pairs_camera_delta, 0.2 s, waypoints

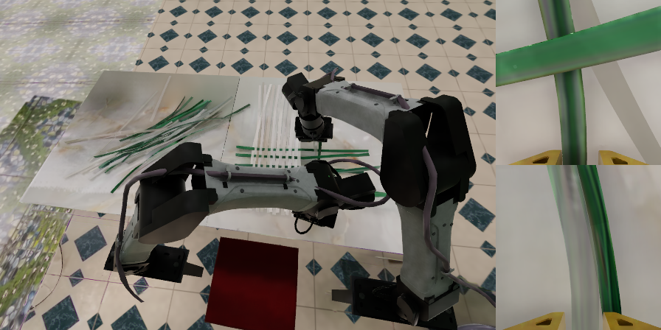R 209 -85 702, 34 23 91, 93 4 -36, 15. L 172 127 608, 19 32 93, 92 27 -28, 14. Camera 619, -7 -48 -88

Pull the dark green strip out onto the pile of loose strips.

R: grip=-10 | L: position x=+0 y=+2 z=+2 rotation rx=-0.7 ry=-0.4 rz=+0.3 grip=-10
